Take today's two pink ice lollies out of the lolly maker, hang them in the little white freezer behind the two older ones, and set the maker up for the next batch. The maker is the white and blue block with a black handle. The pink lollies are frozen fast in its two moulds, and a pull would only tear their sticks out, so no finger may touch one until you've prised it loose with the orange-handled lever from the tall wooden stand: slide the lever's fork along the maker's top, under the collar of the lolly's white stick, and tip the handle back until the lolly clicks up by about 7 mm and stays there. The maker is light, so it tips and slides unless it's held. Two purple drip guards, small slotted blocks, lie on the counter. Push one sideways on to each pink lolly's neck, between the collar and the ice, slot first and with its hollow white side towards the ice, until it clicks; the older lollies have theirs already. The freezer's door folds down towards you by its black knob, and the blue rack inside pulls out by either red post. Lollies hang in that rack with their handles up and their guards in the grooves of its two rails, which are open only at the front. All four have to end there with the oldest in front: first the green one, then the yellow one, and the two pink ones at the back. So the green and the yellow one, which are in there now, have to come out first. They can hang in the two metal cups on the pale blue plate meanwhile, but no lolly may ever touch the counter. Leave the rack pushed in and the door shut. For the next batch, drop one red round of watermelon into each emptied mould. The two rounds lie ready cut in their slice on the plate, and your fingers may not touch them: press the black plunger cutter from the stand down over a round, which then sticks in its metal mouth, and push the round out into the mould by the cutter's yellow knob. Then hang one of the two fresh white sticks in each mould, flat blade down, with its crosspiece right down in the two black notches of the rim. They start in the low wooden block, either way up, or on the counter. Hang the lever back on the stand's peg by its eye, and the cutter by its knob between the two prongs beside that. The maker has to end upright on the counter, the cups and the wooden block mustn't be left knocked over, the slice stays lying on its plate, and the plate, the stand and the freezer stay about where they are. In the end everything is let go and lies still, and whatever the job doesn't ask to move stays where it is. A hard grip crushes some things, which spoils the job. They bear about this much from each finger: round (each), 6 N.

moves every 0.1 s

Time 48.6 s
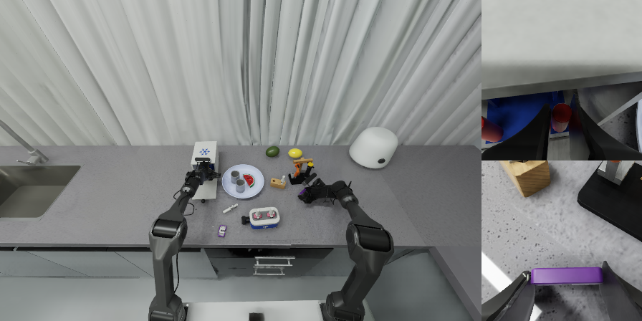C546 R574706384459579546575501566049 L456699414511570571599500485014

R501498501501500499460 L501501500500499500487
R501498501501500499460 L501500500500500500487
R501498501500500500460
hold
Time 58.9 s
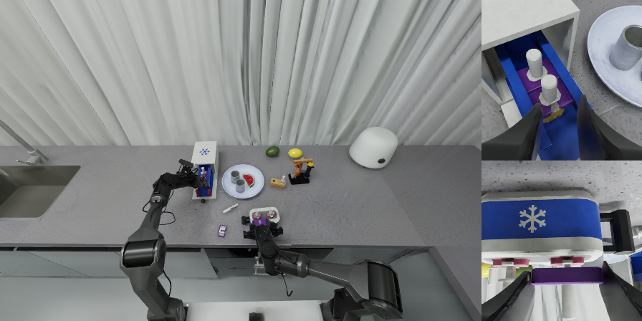C546 R516688339492559580400499490049 L448681391535568564587501451027

L503484503504500497500
L501488502503500498500
L500492501
L500495500
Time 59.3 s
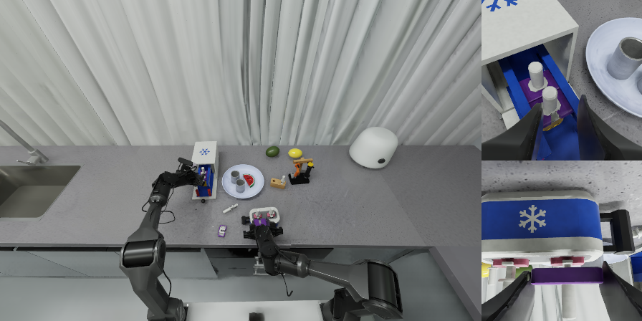C546 R516688339492559580400499490049 L449679392536566566587501452027

L501497499
L501498499
hold
hold
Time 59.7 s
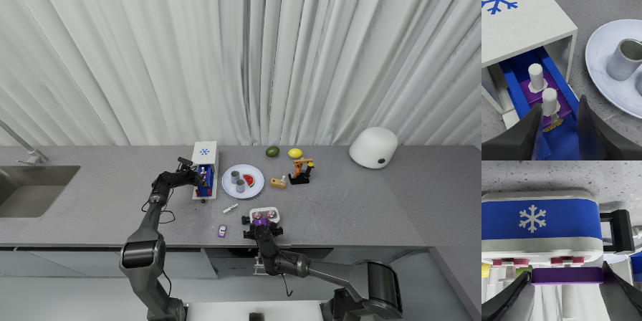C546 R516688339492559580400499490049 L449678392536566566587501451027

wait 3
L499503505499499500500
L497505510
L498505510
L499510511498499499500
